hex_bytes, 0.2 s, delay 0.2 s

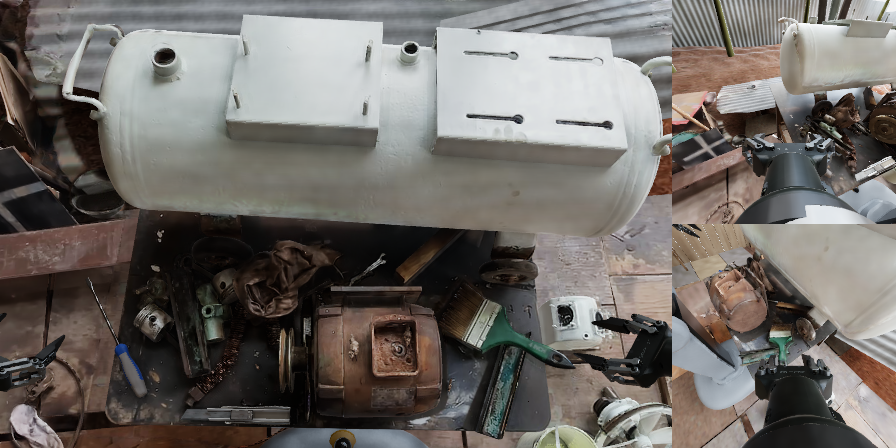R 383 841 158, -43 83 34, 60 -2 80, 56. L -459 836 180, 27 60 75, 94 -1 -33, 102. Camera 1013, 0 92 38, 100 0 0

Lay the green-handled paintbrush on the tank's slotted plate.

7ED7EA92280F7EA7EF8C2800800800800800800000
